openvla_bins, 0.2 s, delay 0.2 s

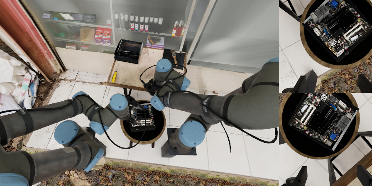R 104 17 1023, -8 51 86, -62 -70 36, 88. L -83 161 942, 5 39 92, 81 52 -27, 88. Camera 968, 1 -47 -89

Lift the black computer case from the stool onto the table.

126 132 134 128 125 120 255 131 133 134 127 128 130 255
